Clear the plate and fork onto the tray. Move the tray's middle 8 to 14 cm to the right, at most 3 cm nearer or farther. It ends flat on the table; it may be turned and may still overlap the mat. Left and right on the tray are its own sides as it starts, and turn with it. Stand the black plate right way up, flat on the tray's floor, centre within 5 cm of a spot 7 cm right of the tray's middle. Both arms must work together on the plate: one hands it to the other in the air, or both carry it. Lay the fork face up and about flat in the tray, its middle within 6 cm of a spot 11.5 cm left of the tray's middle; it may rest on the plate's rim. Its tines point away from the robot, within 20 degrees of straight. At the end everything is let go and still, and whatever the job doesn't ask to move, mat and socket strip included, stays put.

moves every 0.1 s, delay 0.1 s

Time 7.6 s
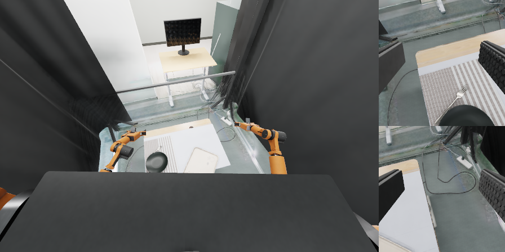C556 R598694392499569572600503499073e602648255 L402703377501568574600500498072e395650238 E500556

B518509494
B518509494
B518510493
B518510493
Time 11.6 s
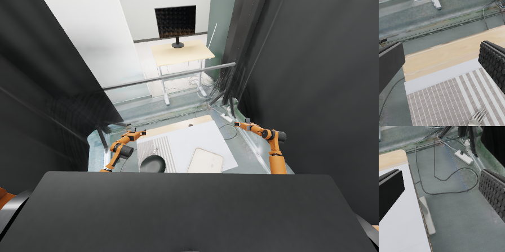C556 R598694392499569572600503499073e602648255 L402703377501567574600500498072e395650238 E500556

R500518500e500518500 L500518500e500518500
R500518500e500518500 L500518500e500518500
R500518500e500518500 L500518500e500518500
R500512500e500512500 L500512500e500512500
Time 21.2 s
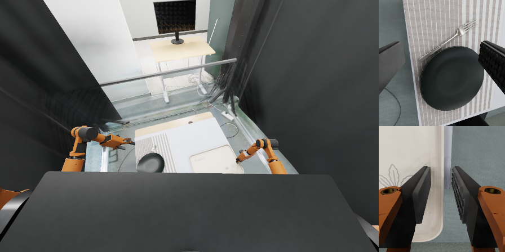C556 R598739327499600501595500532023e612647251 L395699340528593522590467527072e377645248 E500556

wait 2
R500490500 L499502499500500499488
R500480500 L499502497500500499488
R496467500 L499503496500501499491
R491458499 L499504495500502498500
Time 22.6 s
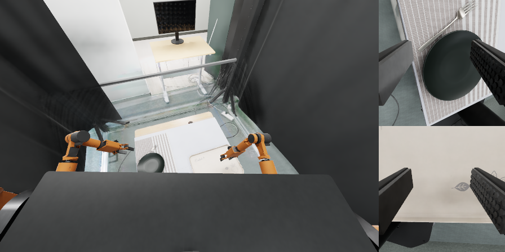C556 R564718324482598500596518520059e598649250 L393704333541590518588456519058e373644244 E500556

R435499492499506510500 L495511486499505494500
R435499493499505509500 L495511486498505494500
R435499493499505509500 L495510486499504494500
R435498493499506510500 L495510486499504494500
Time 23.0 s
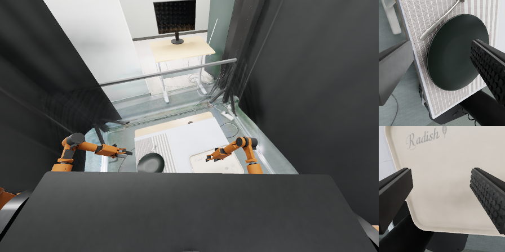C556 R533717321466594502594533510059e582650246 L391709326551585512584448513058e369642242 E500556

R436498492499506510500 L495510487499504494500
R436499492499505510500 L495509489499504495500
R435499493500505510500 L496508490499503496500
R435498493499506509500 L497507491499503496500
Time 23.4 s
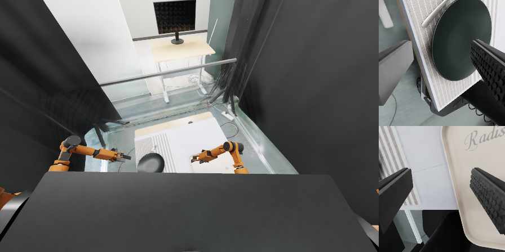C556 R506717318453588504588547502059e569648242 L390714320558581507581441509058e365641241 E500556

R435498492499506509500e480495494 L497506492499502496500
R436498493499506510500e485496496 L497505494499502497500
R441499493500505509500 L498505495500502498500
R443498494500505509500 L498504495500502498500
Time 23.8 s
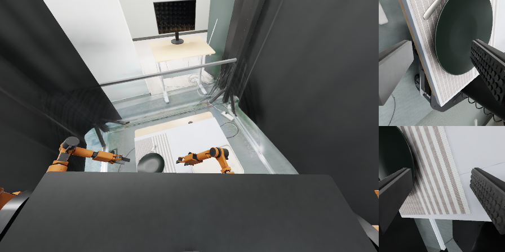C556 R480716316443581508581558494059e560646239 L388716317562578505578437506058e363640242 E500556

R457498494499503506500 L499503496
R472498497499502504500e501501506 L499502497499501499500
R487499499e508504506
R498501501
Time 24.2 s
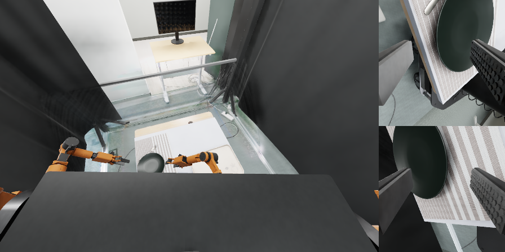C556 R463715313436576509575565489059e555644238 L388717316564577503577436505058e363639243 E500556

hold
hold
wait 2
R495508500500500500469 L505507500500500500470
R490515499500500500469 L510515500500500500470
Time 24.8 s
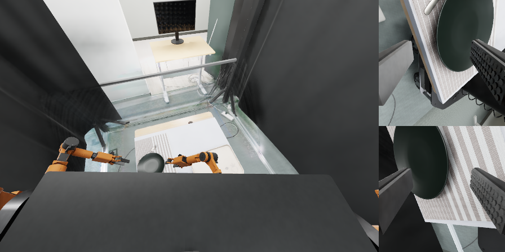C556 R463716313436576510575565489055e556645239 L388718316564577503577436505054e363640243 E500556

R485522498500500500477 L516522500500499500478
R481527498e500500517 L520526499
R481525499e501500520 L520525499
R483522502 L517522500
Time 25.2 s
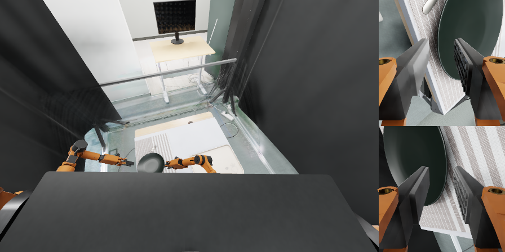C556 R456726312436576509575565489026e554644244 L394727315564577503577436506026e367642244 E500556

R486519502 L515518500
R486515502 L513516501
R488513502 L512514501
R489511502 L511512501
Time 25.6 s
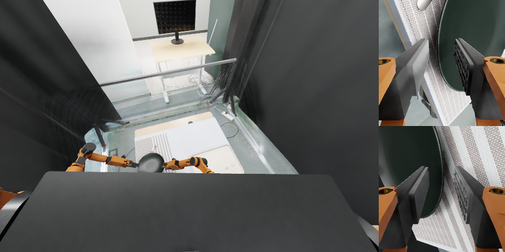C556 R451734313436576510576564489026e551642250 L400734315564577503577436506027e371643245 E500556

R494506502e500499511 L506507500
R498501501e504501506 L502502500
hold
hold
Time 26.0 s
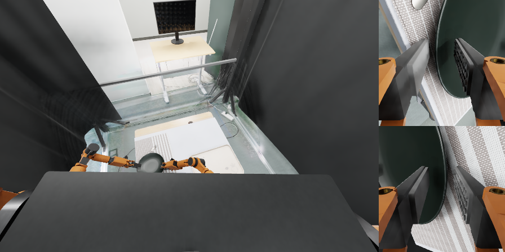C556 R448736313436576509576565489026e550641254 L402736315564577503577436506027e373644245 E500556

hold
R500500500500500500495 L500500500500500500495
R500500500500500500495 L500500500500500500495
R500501500500500500490 L500501500500500500495
R500501500500500500490 L500501500500500500490
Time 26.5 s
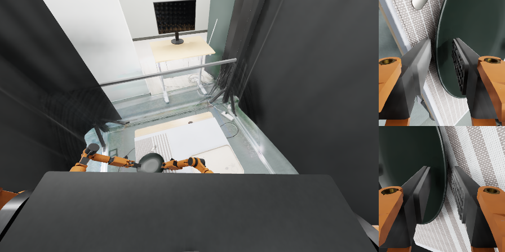C556 R448736313436576509576565489021e550641254 L402736315564577503577436506022e373644245 E500556

R500500500500500500490 L500500500500500500495
R500500500500500500493 L500500500500500500491
R499500500500500500495 L500500500500500500493
R500501500500500500495 L500500500500500500495
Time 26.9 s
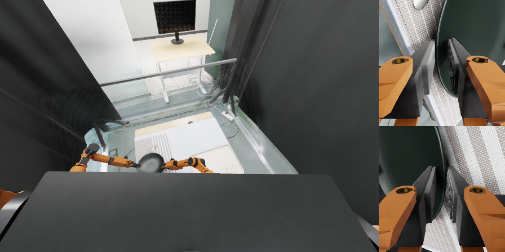C556 R448736313436576510576565489011e551641254 L402737315564577503577436506013e373644245 E500556

R500500500500500500495 L500501500500500500495
R500490500500500500505 L500490500500500500505
R501480500 L500479500
R509474501 L509474500
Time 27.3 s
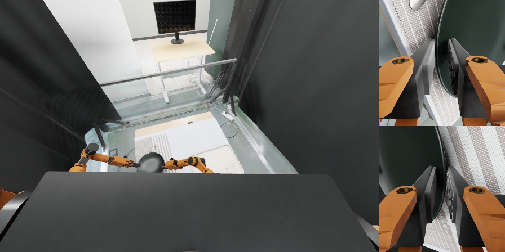C556 R449733314436576510576565490011e552642253 L403734316564577503577436506013e373644244 E500556

R517472501 L517472501
R534482502e532514490 L533482502
R547493503e541515492 L547492504
R555499505 L556498504
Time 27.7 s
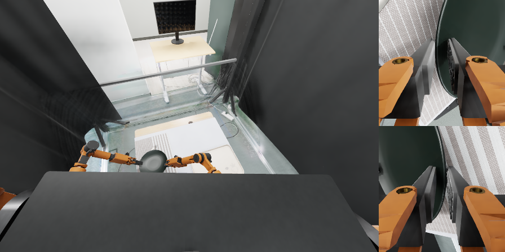C556 R459724315436576510575565489011e561646248 L413724317564577503577436506013e377646241 E500556

R557501505 L557499504
R558501504 L558500505
R558501504 L558500505
R558501505 L558500505
